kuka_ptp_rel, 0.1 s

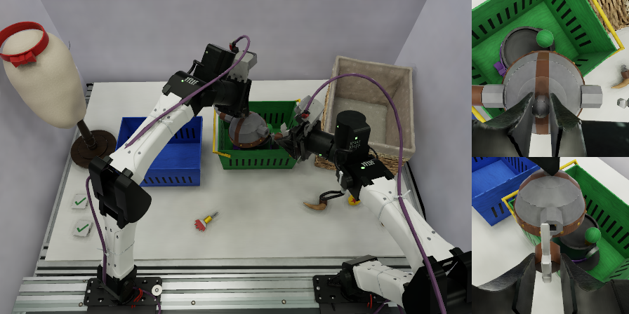R joints 15 65 50 -3 -34 -13, 327 -121 255, 62 75 -25, 78 -63 5, 24. L joints -35 117 126 -52 11 -8, 414 -24 261, 50 -55 -66, -58 -78 21, 15. Camera -162 3 941, 53 0 -85, -1 -100 0

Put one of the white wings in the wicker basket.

R: PTP_REL {A1 -0.24, A2 -0.64, A3 -0.25, A4 -0.44, A5 -0.17, A6 -0.07}
R: GRIP(0.0)
L: PTP_REL {A1 -0.04, A2 0.05, A3 0.03, A4 0.02, A5 0.02, A6 -0.01}
L: GRIP(0.0)
